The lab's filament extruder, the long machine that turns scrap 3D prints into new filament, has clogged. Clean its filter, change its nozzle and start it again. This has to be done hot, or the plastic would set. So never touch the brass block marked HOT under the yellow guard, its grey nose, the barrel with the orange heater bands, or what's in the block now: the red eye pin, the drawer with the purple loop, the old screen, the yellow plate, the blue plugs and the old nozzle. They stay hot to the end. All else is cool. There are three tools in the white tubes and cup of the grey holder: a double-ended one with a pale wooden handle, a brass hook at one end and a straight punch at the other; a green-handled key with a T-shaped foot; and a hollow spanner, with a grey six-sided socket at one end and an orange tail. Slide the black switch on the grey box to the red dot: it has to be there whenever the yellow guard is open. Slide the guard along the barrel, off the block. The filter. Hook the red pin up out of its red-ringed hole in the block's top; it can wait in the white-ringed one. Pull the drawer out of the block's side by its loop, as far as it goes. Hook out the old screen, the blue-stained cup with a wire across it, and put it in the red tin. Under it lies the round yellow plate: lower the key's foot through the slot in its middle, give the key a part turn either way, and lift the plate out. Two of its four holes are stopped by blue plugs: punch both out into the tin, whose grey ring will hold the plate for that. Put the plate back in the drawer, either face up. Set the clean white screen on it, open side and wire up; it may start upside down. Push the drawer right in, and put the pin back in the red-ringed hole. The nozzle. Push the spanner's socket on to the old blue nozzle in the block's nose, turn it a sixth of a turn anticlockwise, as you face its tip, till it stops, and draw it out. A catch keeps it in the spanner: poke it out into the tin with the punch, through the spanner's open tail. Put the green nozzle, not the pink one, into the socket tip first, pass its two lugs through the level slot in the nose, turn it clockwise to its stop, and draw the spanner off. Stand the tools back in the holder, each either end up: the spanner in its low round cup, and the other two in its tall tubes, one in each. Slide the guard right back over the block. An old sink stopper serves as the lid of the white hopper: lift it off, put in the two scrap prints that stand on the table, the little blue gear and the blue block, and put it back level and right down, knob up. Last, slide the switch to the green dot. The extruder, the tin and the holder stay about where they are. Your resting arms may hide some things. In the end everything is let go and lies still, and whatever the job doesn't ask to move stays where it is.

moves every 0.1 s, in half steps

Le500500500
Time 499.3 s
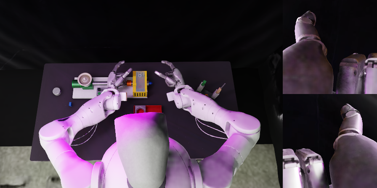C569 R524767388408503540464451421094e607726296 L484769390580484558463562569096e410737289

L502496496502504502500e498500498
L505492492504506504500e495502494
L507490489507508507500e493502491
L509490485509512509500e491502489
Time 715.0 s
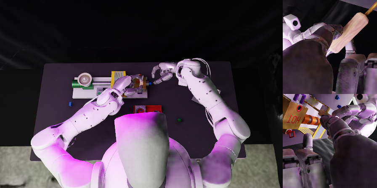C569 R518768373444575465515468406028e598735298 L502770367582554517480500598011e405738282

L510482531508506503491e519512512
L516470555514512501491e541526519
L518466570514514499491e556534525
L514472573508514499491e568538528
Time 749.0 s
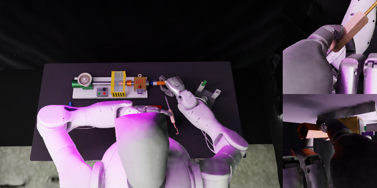C569 R529801383451575545502552415017e600748283 L538757321595477479523597499011e413716302

L478532496473492512492e494476502
L480528496477492510492e496480502
L482522497481494509492e496482500
L484518499485496507492e496486500
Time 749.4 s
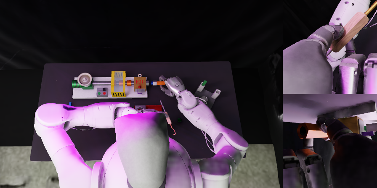C569 R529801383451575545502552415017e600748283 L534762321597481487517597484011e412712302

L488514499490496505492e496490500
L492508499496498504492e498494500
Le498498500
hold
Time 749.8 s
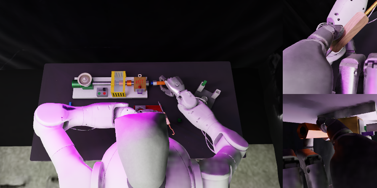C569 R529801383451575545502552415017e600748283 L532764321598483489515597481011e412710302

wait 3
L503504492494500502492e504498502
L508512471477502508492e513488511
L510522447461506515492e525478518
L507528432454508518492e530472523
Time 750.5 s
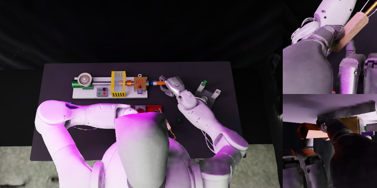C569 R529801383451575545502552415017e600748283 L534767313599488490507592461011e415708305

L503528432452506520492e532470523
L499522442458504519492e529472518
L497514464475504512492e519482512
L499506486492502505492e508492505
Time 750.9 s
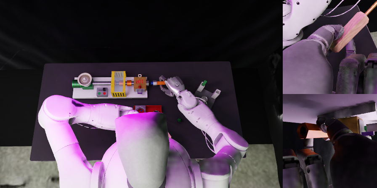C569 R529801383451575545502552415017e600748283 L534771303599496489496580440011e420703308

hold
hold
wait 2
R500496500498500502490e504496502
R500488498494500504490e511486507
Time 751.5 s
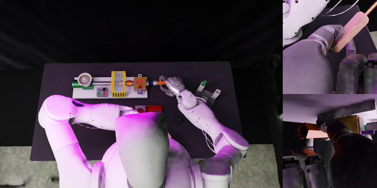C569 R529800382450575544501551414017e601747283 L534771303599497489496580440011e420703308

R500478496488500505490e521472512
R505472492481502507490e529460516
R509474485475502508490e535450517
R516480475469504508490e539442515
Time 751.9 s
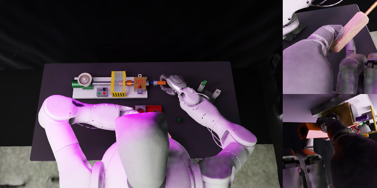C569 R529795380446578532498536407017e607738286 L534771303599497489496580440011e420703308

R523486468463506507490e539440509
R527492460461508505490e538442503
R530498456463508505490e534446499
R529500458468508503490e529454494
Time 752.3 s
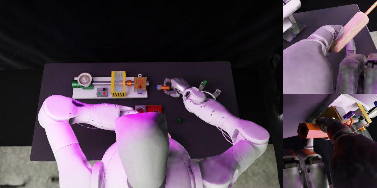C569 R535793371443581513491509401017e614727287 L534771303599497489496580440011e420703308

R525500466476508502490e521466494
R514502477486504501490e512480495
R507502491e504492498
hold
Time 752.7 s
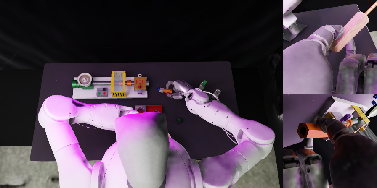C569 R537793367443582507489500401017e617723286 L534771303599497489496580440011e420703308

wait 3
R498500500e500500500
R494500500498502504490e498500502
R488498497494504505490e498498506
R482496495491504507490e495496508
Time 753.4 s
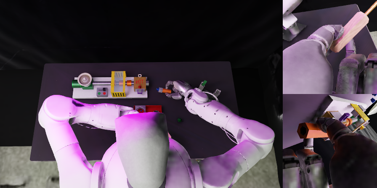C569 R535793366440580505487497401017e616722287 L534771303599497489496580440010e420703308

R476494494489506509490e495496510
R473494492485506513490e493494513
R469494489483506515490e493492515
R467494487481508515490e491492515
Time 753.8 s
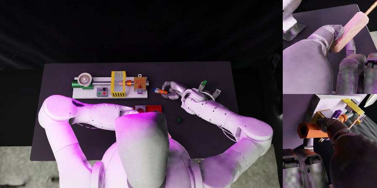C569 R530792364433574499483483403017e615721290 L534771303599497489496580440010e420703308

R465494485477510514490e491490517
R465494483475510514490e488488519
R465496481473510514490e488486521
R464496479471512514490e486486521
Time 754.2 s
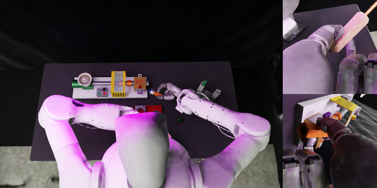C569 R522791360425565491478462410017e613718294 L534771303599497489496580440010e420703308

R466496477469512512490e486484521
R468500473465512511490e486482523
R470500472463514509490e486478523
R472500470463514507490e484476523
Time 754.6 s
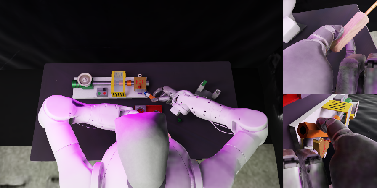C569 R516791354419555482473438426017e610714299 L534771303599497489496580440010e420703308

R476502468463514507490e484476521
R481504466461516505490e484474521
R485504465462516503490e484472519
R489504465462516501490e484472519
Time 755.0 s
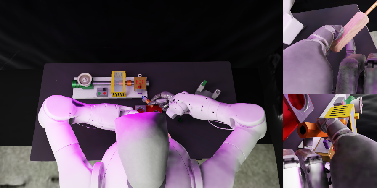C569 R512792347414546478469418452017e606709303 L534771303599497489496580440010e420703308

R495504465462516499490e485470517
R497504466462518497490e485470517
R501504466462518497490e485470515
R505504468464518497490e485470513
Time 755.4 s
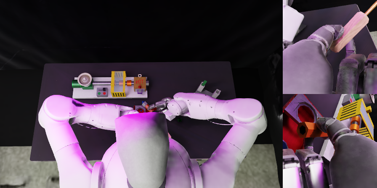C569 R512793339412541477463409482017e603702306 L534771303599497489496580440010e420703308

R506502470466518495490e485470511
R508500471466518493490e485470511
R510500473468518493490e487472509
R510500477472518494490e487474507
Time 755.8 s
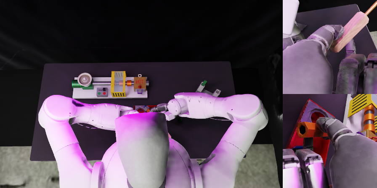C569 R514793333410539480458410510017e601696308 L534771303599497489496580440010e420703308

R512498481474516494490e487474507
R511498483476516494490e490476505
R511498485480514494490e492478503
R511498487482512497490e492482503
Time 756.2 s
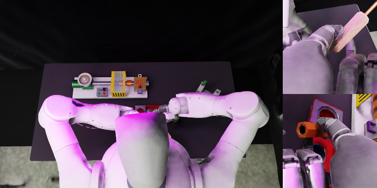C569 R516793330410540484457415530017e598691309 L534771303599497489496580440010e420703308

R509498489484512497490e494484502
R507498491488510497490e494488502
R504498494492506497490e496490502
Re498494500
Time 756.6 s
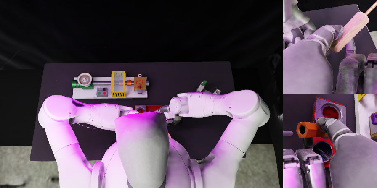C569 R517792328409540487458418539017e597689309 L534771303599497489496580440010e420703308

Re500498500
hold
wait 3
L494502505
L487506509500502500492
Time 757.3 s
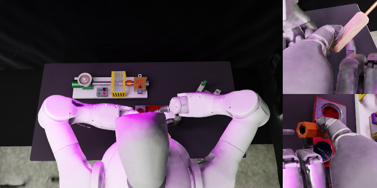C569 R517793328409540486458418539017e597689309 L533772303599497488496579439010e420703308

L489508511
L491508511
L493506509
L495506510e510488505
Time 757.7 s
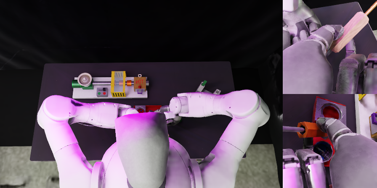C569 R517793328409540486458418539017e597689309 L531773306599497488495579439010e420703308

L495508510e511486507
L495508510
L493512515
L488518521
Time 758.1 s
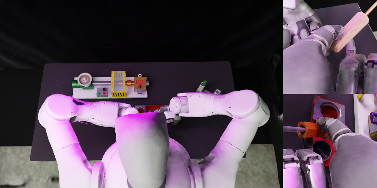C569 R518793329409541487458418538017e597689309 L531774306599495486496579439010e421701308

R498498494 L486522527
R499498492 L483526533502496506492e510492505
R499500490 L481530539502496506492e513490507
R499500488 L476534546504496506492
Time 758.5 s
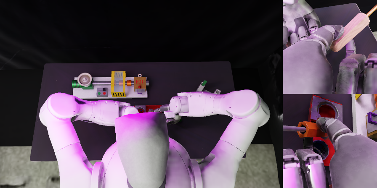C569 R518792330409541488458417538017e597689309 L530775307599494485495578438010e423700309

R499500488 L474538552504496504492
R499500488 L471542558504496504492
R499500488 L469544560504496506492
R499500488 L467546564504496506492e514500505
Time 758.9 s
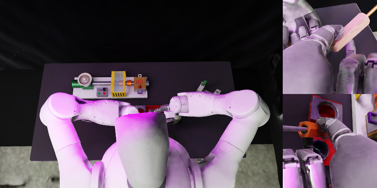C569 R518792330409541488458417538017e597689309 L531775307599494485495578437010e424700310

R499500488 L465548565504494506492e517500507
R499500488 L464550569506494504492
R499500486 L462550571506496504492
R499500486 L460552575504496504492
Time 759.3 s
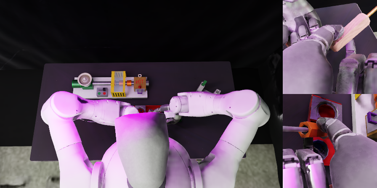C569 R518792330409541488458417538017e597689309 L531775307599494486496578438010e426698310

R499500486 L460552575504496506492
R499500486 L458554577504496506492e516506505
R499500486 L458554577504496506492e514504505
R499500486 L456552577505496506492
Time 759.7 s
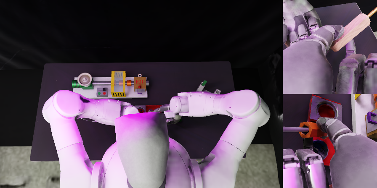C569 R518792330409541489458417537017e597689309 L531776307599494485495578437010e428696311

R499500486 L460546569505496506492
R499500486 L463540563504496506492
R499502486 L468532554504496506492
R499502486 L472526544504494504492
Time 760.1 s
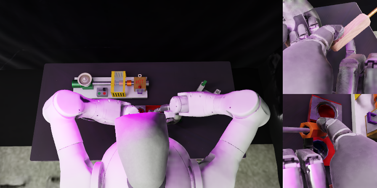C569 R518792330409541488458417537017e597689309 L531776307599494485495578438010e428696311

R499500486 L477520536504494504492
R499500486 L484514527504494504492e508486501
R499502486 L490508519504496504492e512480503
R499502486 L497502512506496504492
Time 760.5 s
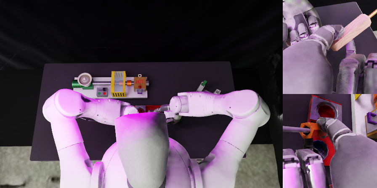C569 R518792330409541488458417537017e597689309 L530776307599495485495578438010e429694311

R499502486 L502494502504494504492
R499502488 L505490492502496504492
R501502492 L507488489
L509486483
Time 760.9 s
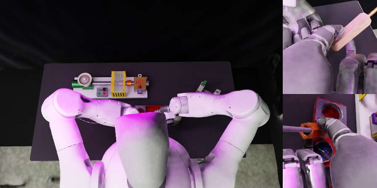C569 R518793328409540486458418539017e597689309 L531774306599497487494579439010e429691311

L510482481
L509480483
L505486492
L502484496
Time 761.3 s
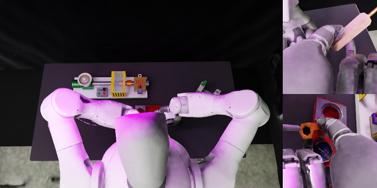C569 R518793328409540486458418539017e597689309 L532770303599497487494579439010e429690311

L502476496
L502482498
L500494500
hold
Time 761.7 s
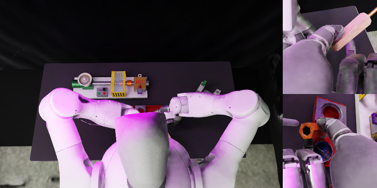C569 R518793328409540486458418539017e597689309 L533767302599497487494579439010e428688310

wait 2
R500498500502500498490 L498502502500498498492
R500498500504500494490 L498504502498496496492
R500500502509502493490 L498506504496494494492
R500500502511502491490 L498506504496494494492
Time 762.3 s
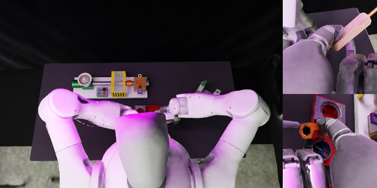C569 R518793328411544489455418536017e597688309 L532768303599494491499578438010e427690310

R500498502511500491490e479476506 L496508504496494494492
R498498500506500495490e479478508 L498504502
R498498500506500495490 L498504502498498498492
R500498502509500493490 L498504504498496496492
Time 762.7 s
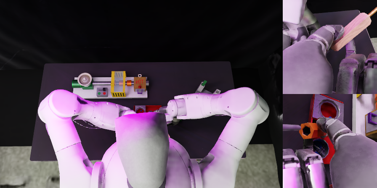C569 R518792329413549492451419531017e594684310 L532769304599491494503577436010e426692310

R500498502511500493490 L498506504498496494492
R500498500509500493490 L498504502498496496492
R500498500509500493490 L498504502496496496492
R500498502509500493490 L498506504496496496492
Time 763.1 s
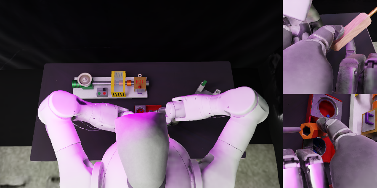C569 R518792329416554496447419526017e593683310 L531770304599487497508575435010e424695310

R500498502509500491490 L496506504498496496492
R498498502509500493490 L498504502498496496492
R498500500506500495490 L498504502498496496492
R500500500506500495490 L498506504496496496492
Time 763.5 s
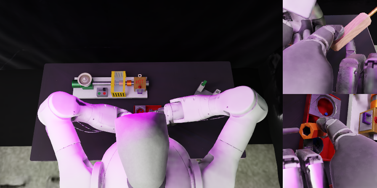C569 R518792329419558499443421522017e592683311 L531771305599484500512574434010e424697309

L498504502
hold
hold
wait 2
L500500504500500498492
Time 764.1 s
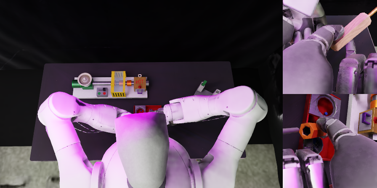C569 R518792329419559500442421521017e592683311 L530772305599483501513573433010e423698309

L497502508
L497502508
L497502508500502498492
L498502506
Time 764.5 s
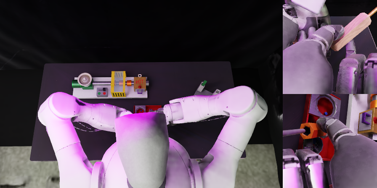C569 R518792329419559500442421521017e592683311 L530772307598482500513573433010e423698309

L498504504
L498504504
L498504504
L498504504
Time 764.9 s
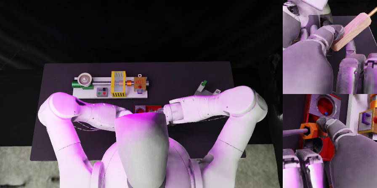C569 R518792329419559500442421521017e592683311 L529773308598482500513573433010e423699309

L498504504
L498504504
L498504504
L498504504
